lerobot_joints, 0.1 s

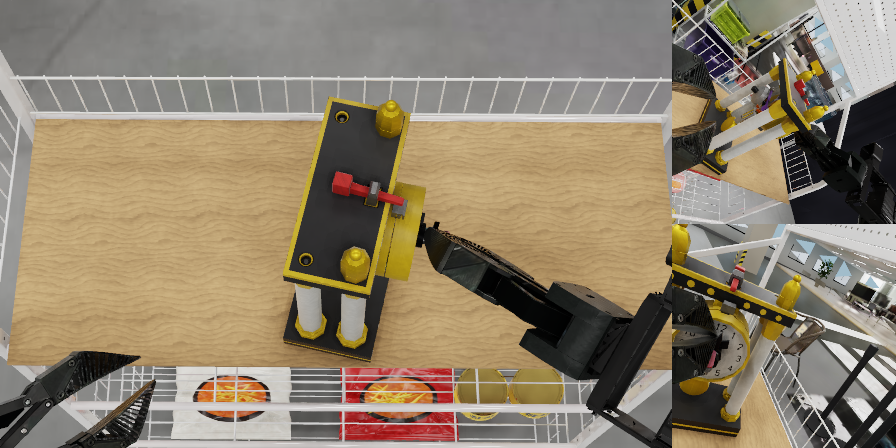R joints -22 -47 39 -104 -110 21 -10, 538 -53 191, 61 73 -31, 21 -52 -82, 0. L joints -66 83 -115 -108 31 -35 6, 423 194 186, 62 -76 -20, -75 -50 -43, 21. Camera 238 30 1025, 35 0 -94, 1 -100 0
{"right_j1.pos": -22.3, "right_j2.pos": -47.0, "right_j3.pos": 39.2, "right_j4.pos": -104.3, "right_j5.pos": -110.2, "right_j6.pos": 20.9, "right_j7.pos": -10.1, "right_grip.pos": 0, "left_j1.pos": -66.0, "left_j2.pos": 82.5, "left_j3.pos": -115.5, "left_j4.pos": -107.8, "left_j5.pos": 31.2, "left_j6.pos": -35.3, "left_j7.pos": 6.0, "left_grip.pos": 22}

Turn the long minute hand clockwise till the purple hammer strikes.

{"right_j1.pos": -22.5, "right_j2.pos": -46.8, "right_j3.pos": 39.2, "right_j4.pos": -104.0, "right_j5.pos": -110.1, "right_j6.pos": 21.1, "right_j7.pos": -10.0, "right_grip.pos": 0, "left_j1.pos": -66.0, "left_j2.pos": 82.5, "left_j3.pos": -115.5, "left_j4.pos": -107.8, "left_j5.pos": 31.2, "left_j6.pos": -35.3, "left_j7.pos": 6.0, "left_grip.pos": 22}
